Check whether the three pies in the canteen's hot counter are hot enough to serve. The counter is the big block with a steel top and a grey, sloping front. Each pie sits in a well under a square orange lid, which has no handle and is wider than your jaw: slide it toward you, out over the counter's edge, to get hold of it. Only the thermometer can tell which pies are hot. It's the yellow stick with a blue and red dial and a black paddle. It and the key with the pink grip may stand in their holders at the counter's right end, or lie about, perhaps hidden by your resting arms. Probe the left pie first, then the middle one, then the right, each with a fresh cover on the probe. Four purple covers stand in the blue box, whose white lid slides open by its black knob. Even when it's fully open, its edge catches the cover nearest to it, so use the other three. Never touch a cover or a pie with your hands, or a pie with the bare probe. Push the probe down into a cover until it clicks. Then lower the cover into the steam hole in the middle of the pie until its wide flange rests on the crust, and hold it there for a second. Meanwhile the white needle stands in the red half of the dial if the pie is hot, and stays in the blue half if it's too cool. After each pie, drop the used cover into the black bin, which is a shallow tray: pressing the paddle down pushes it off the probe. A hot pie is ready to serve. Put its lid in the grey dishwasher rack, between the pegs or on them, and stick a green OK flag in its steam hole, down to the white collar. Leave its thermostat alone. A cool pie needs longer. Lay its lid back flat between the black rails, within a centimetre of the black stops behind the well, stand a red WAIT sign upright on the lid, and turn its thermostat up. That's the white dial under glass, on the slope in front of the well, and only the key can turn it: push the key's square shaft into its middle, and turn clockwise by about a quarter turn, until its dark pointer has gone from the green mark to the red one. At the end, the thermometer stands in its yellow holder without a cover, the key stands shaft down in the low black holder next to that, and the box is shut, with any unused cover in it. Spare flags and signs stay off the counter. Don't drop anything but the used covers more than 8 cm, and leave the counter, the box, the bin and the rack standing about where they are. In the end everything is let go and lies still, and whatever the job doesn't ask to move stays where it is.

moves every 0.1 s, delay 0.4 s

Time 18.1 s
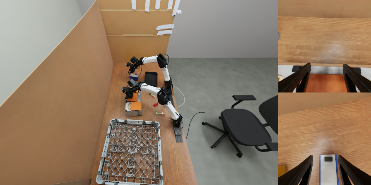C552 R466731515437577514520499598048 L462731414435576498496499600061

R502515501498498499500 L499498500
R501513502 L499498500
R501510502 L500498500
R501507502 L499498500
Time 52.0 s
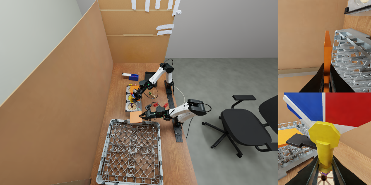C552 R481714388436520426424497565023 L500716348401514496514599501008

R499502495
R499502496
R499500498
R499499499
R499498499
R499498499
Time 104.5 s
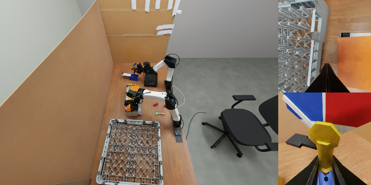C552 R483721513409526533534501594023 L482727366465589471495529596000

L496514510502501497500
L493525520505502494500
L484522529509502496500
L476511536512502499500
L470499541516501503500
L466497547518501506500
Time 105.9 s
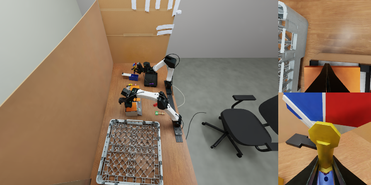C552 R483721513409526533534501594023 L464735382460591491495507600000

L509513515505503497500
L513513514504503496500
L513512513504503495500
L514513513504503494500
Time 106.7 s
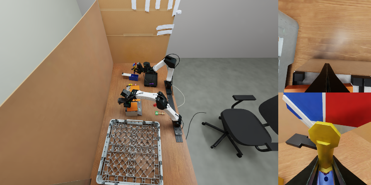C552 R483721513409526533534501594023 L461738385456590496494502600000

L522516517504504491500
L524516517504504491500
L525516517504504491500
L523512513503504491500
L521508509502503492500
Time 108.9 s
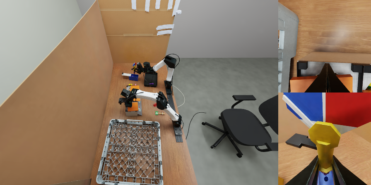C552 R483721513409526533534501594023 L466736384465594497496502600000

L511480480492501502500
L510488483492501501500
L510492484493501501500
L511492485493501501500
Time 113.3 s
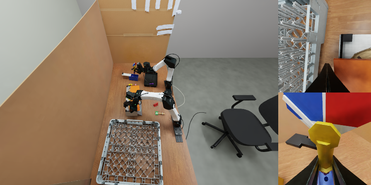C552 R483721513409526533534501594023 L480734366465589469495531595000

L498493515501500503500
L498493515501500503500
L498493516501500503500
L498494517502500503500
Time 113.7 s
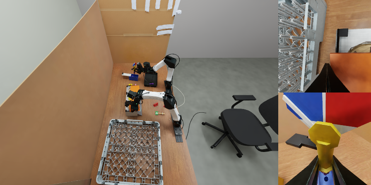C552 R483721513409526533534501594023 L482733368465588469495531595000

L497494515502500503500
L496495513
L496495511
L496495510
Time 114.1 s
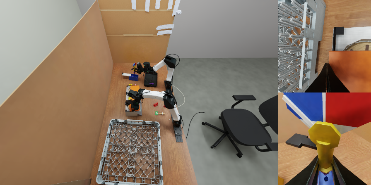C552 R483721513409526533534501594023 L483733370464588468494532595000

L496495510
L496495510
L496495510
L496495510
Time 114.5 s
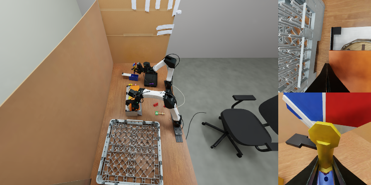C552 R483721513409526533534501594023 L483733371464588468494531595000

L496495510
L497497508
L498500505
L499502502
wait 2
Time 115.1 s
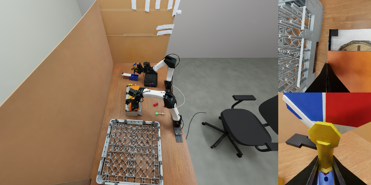C552 R483721513409526533534501594023 L482731373462587470494530595000

hold
L501486500501500502500
L503472500502500504500
L510470499501501503500
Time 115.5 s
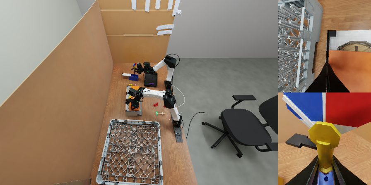C552 R483721513409526533534501594023 L482732373462587469494530595000

L516470499500501504500
L518472502500503509514
L519477505499505514508
L524487505497507517500
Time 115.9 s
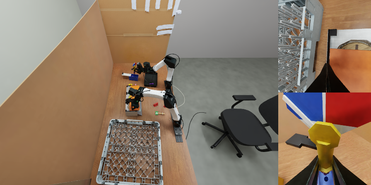C552 R483721513409526533534501594023 L483730373464588469494531595000

L529493504495509518500
L532494502493509518500
L532493501492509518500
L531494500491509519500
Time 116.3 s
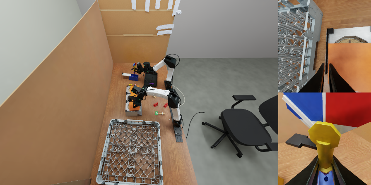C552 R483721513409526533534501594023 L487725377450582473495529596007

L530496499490509519500
L529499497489509518500
L528501496489508518500
L526504495489508518500
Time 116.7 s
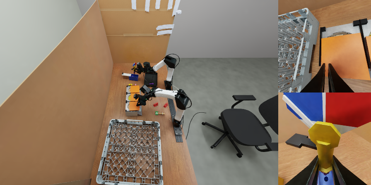C552 R483721513409526533534501594023 L496724382430568478499530595006

L525507494488508518500
L523516492486507515500
L521523491484507513500
L517525491485506511500
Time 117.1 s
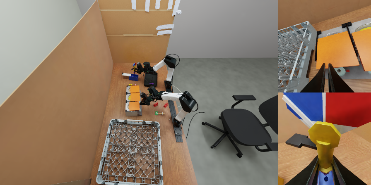C552 R483721513409526533534501594023 L503725386414549484501533594006

L515531490483506509500
L513530491483506508500
L512529492483506507500
L507525493484506505500
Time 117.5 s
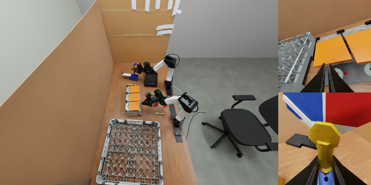C552 R483721513409526533534501594023 L507727388404527491501535594006

L503522494485505503500
L499515496488504501500
L497509497490503499500
L494503497494503499500
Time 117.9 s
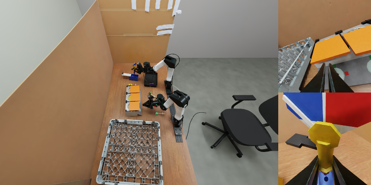C552 R483721513409526533534501594023 L509733387401512494499540592006

L492499498497502500500
L491498500
L491498501
L494499500
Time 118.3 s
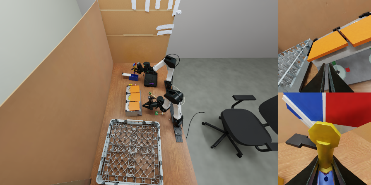C552 R483721513409526533534501594023 L509737387401510495501547588006

L496500498
L498500498
L498500498
L498500498
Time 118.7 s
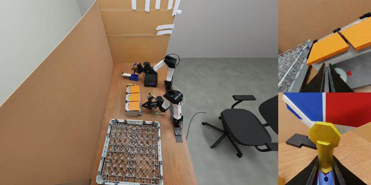C552 R483721513409526533534501594023 L506736388401509496501547588006

L498500498
L498499498
L498500498
L498500498
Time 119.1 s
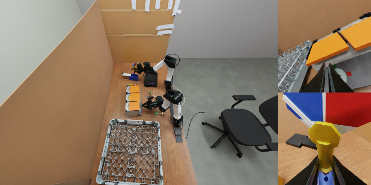C552 R483721513409526533534501594023 L506736388401510496501548588006

L498500498
L498500498
L498500498
L499500498
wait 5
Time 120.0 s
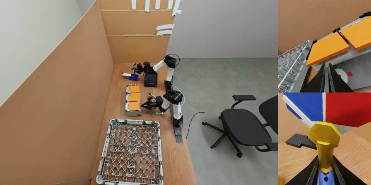C552 R483721513409526533534501594023 L506736388401510497502549587006

L494499499498500500500
L488500499495500500500
L483499500496500500500
L480499502
L479500503505501500500
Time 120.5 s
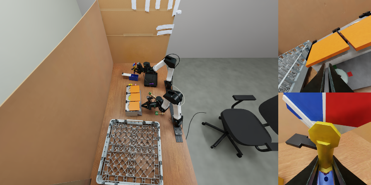C552 R483721513409526533534501594023 L505736387401510497502549587006

L477500503512501501500
L481501504514501501500
L484501504513501500500
L490500504510500500500
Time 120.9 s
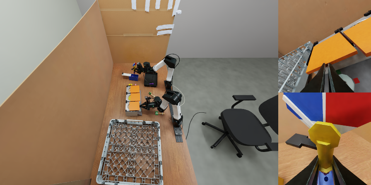C552 R483721513409526533534501594023 L500736386401510495501551586006

L493499503507500500500
L494498503505500501500
L494498503504500501500
L502496502506500501500
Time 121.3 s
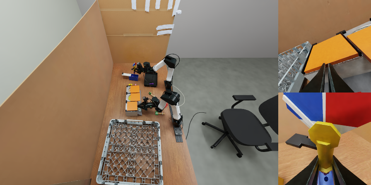C552 R483721513409526533534501594023 L495736386401510496501542591006

L511494501509499501500
L518494501511499501500
L524492500513499501500
L526481502508499502500
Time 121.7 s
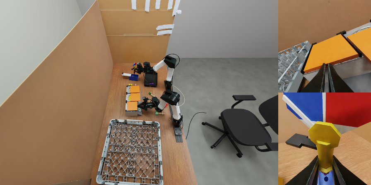C552 R483721513409526533534501594023 L495736386401510496500541591006

L526473501502499502500
L518464506495499503540
L510459511491500504540
L509465520485501504522
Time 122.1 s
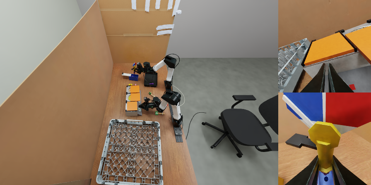C552 R483721513409526533534501594023 L500736387401511498502534594006

L509468529482502505500
L512481536477502504500
L513492537475502502500
L513499537473501502500
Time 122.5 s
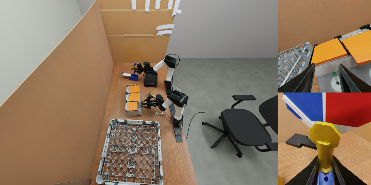C552 R483721513409526533534501594023 L505727390401510499504542591046

L513505536472501501500
L511509532473501502500
L509511526476500502500
L507510516481499502500
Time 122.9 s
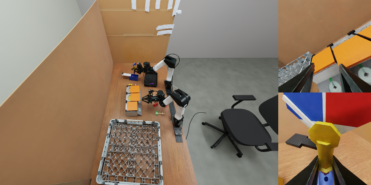C552 R483721513409526533534501594023 L508724403400507504508562578047

L503511510486500502500
L499510507490500502500
L498513507490500501500
L498511507492501501500
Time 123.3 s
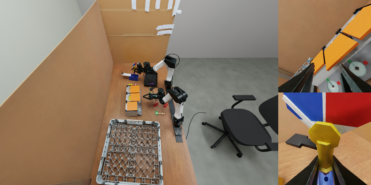C552 R483721513409526533534501594023 L511728412400508506510580559047

L499507507495501501500
L497505506497501501500
L495503506
L493503505
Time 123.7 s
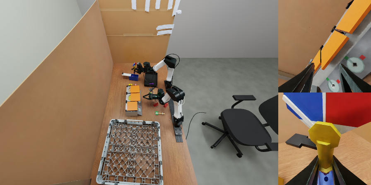C552 R483721513409526533534501594023 L511732413400507506509586550047

L492503504
L494502504
L496500504
L498499504
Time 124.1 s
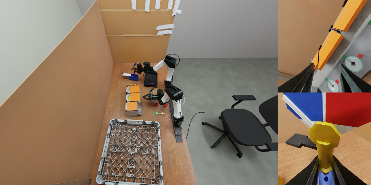C552 R483721513409526533534501594023 L510734414400507506509588548047

L498498503
L498499503
L498499503
L498499503
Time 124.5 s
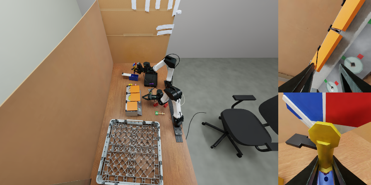C552 R483721513409526533534501594023 L509735414400507506509588547047

L498498503
L498498503
L499499502
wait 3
L499499502
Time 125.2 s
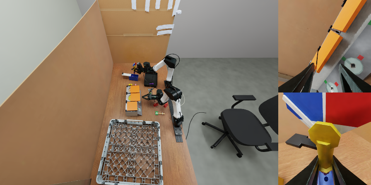C552 R483721513409526533534501594023 L508735415400507506509588548047

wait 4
L499500501498500500500
L497500501496500500500
L495501500490501500500
L492502500486501500500
L490503500481501500500
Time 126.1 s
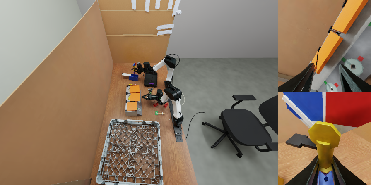C552 R483721513409526533534501594023 L508735415400506506508587548047

L489503501478502501500
L487502501476502501500
L484503502475503501500
L482501503476503501500
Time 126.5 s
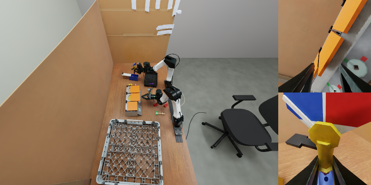C552 R483721513409526533534501594023 L506735415400506506508592539047

L482502503477503501500
L486502503482502500500
L490502504485502500500
R503506493499499498490 L495502503491502500500
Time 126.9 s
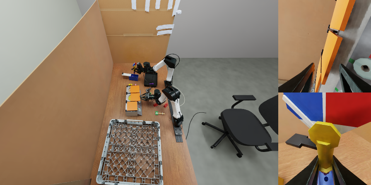C552 R483721513409526533534501594023 L500735415400506505507598519047

R507511485498498496490 L498502502494502500500
R507505473499495496490 L499503501496501499460
R505495462499492498490 L500502501498501499460
R499479461501492502490 L500496501499500500473
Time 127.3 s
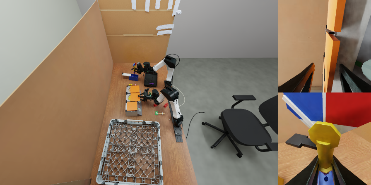C552 R483721513409526533534501594023 L496735416400506506507600504047

R497473463501493504490 L500490500501500501491
R496473465501493503490 L500485500502500502492
R496477475501495503490 L500484500503500502492
R496475474501496504490 L500485500503500502492
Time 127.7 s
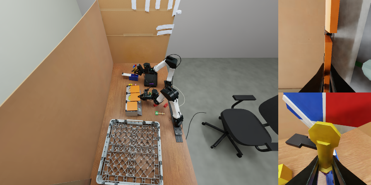C552 R484720503408529525527501596023 L496735416400507506507600501008

R496472469501495504490 L500485500503500502492
R496470463500493504490 L500485500503500502492
R495469462500493505490 L504484498502500501492
R495471461500494504490 L508483497
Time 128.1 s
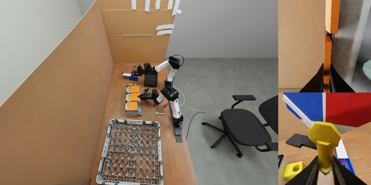C552 R483715492406529517518500598023 L496735416400507506507600501008

R496474461500494503490 L512483496502499500492
R497476461500494504490 L517481495
R497477462500494504490 L520478495
R497480461499494504490 L522473496503499501492
